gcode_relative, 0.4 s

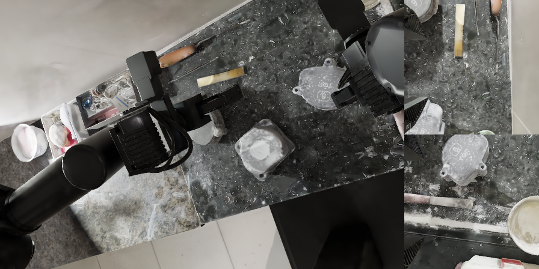R 290 -296 141, 0 0 -100, 14 -99 0, 103. L 378 -13 146, 22 -26 -94, -12 -97 23, 84. Camera 246 -295 851, 9 45 -89, -31 -83 -46

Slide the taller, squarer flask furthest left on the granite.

T2 G91 G1 X-54.1 Y-43.9 Z-31.1 A7.0 B-1.0 C-26.8 S84.6
